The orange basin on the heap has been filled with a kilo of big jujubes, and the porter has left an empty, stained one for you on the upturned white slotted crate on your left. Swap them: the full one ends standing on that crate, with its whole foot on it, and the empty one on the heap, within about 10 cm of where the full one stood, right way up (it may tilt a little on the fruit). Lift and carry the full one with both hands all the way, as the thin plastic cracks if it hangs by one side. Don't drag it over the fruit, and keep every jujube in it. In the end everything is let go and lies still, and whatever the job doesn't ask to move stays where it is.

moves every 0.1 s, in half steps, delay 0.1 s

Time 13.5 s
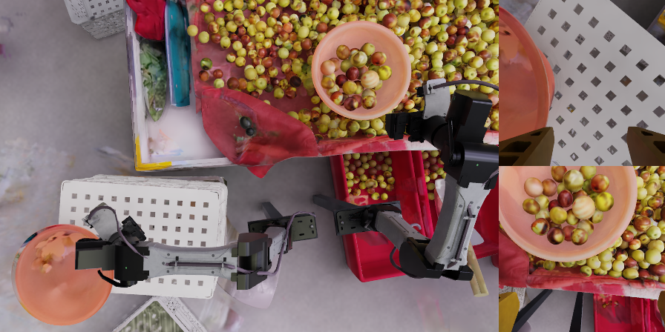C588 R596721282492588547599502513094 L421747211466593514578520559049

L638490617517524487500
L638486619519524487500
L642484619521524488500
L642486617521524486500
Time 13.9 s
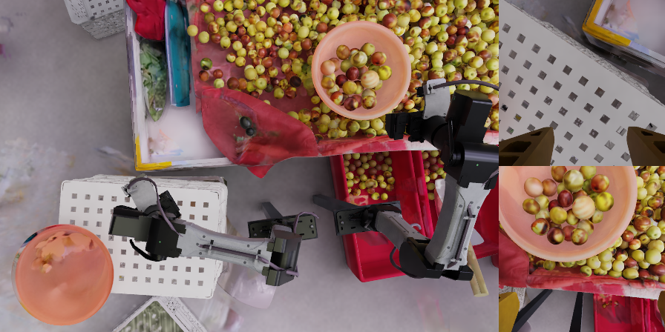C588 R596721282492588547599502513094 L443746230476594524587510548049

L644488615521524484500
L644490615521522482500
L644492615519520481500
L646494613520520479500
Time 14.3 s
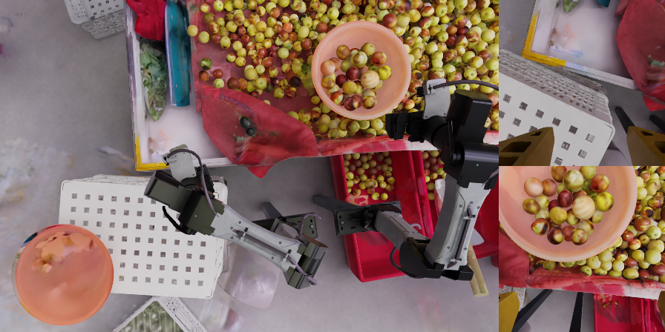C588 R596721282492588547599502513094 L467745250488593535595500533049

L646494609520520477500
L644492607520518477500
R513514511500502502460 L644490609520516477500
R526526522502502504460 L646490607518516477500
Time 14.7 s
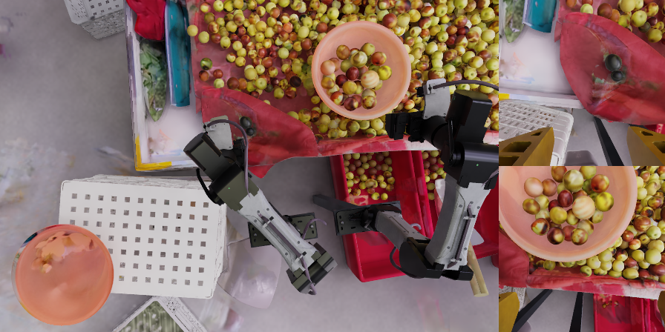C588 R596722282492588547599502513073 L490745269502590544598489516049

R543550539503508512478 L647492605516516477500
R552564550505512520495 L645496603514516475500
R554576556504514530500 L643504603510516475500
R550580558505516534500 L641510605506514476500
